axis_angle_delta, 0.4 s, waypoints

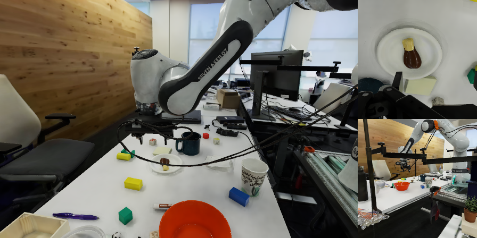R 697 25 150, 10 -33 -94, 96 27 1, 88. Camera 446 580 460, 25 -91 -33, -96 -27 1

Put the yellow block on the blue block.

position: 3.1 5.0 -5.2; rotation: 0.05 0.08 -1.00 8.1
